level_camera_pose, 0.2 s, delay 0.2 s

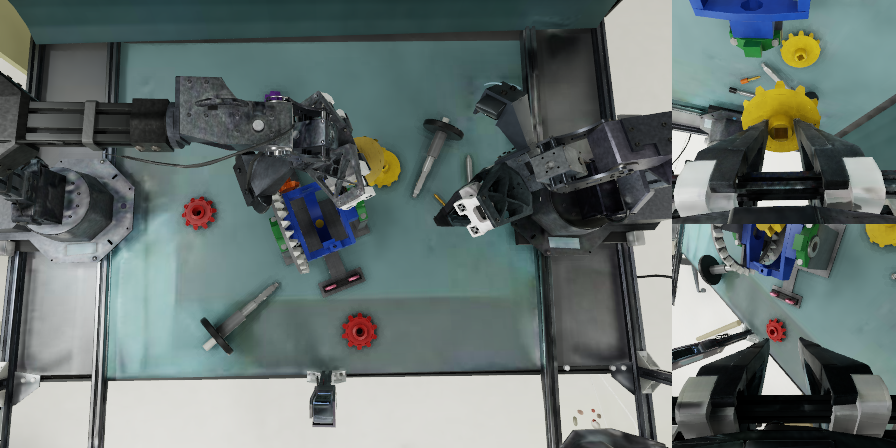R 167 545 106, -58 80 -17, 64 58 50, 29. L 40 570 190, 43 89 13, -38 5 92, 23. Camera 797, 2 99 16, 100 -2 0
R542636276442580483564558550029 L510643298543589513462505592023

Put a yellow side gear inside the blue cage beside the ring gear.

R540637274438577484568563538028 L514640286556581514470504595013
